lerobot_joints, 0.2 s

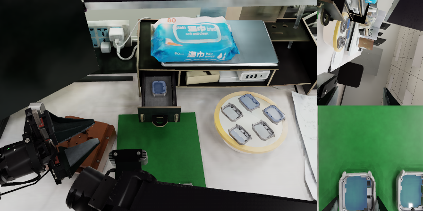R joints 63 122 87 -42 22 61, 257 64 20, 41 0 -91, -1 -100 -1, 36. L joints -5 81 31 40 60 -90, 324 128 185, 41 -91 -9, 22 0 98, 48. Camera 72 19 604, 59 -3 -80, -5 -100 0
{"right_j1.pos": 62.6, "right_j2.pos": 121.9, "right_j3.pos": 86.6, "right_j4.pos": -41.9, "right_j5.pos": 22.3, "right_j6.pos": 61.1, "right_grip.pos": 41, "left_j1.pos": -5.1, "left_j2.pos": 80.9, "left_j3.pos": 30.9, "left_j4.pos": 39.7, "left_j5.pos": 60.1, "left_j6.pos": -90.4, "left_grip.pos": 54}

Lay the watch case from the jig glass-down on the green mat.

{"right_j1.pos": 62.5, "right_j2.pos": 122.1, "right_j3.pos": 86.4, "right_j4.pos": -42.8, "right_j5.pos": 23.0, "right_j6.pos": 61.5, "right_grip.pos": 29, "left_j1.pos": -5.1, "left_j2.pos": 81.1, "left_j3.pos": 30.7, "left_j4.pos": 39.6, "left_j5.pos": 60.6, "left_j6.pos": -90.0, "left_grip.pos": 54}
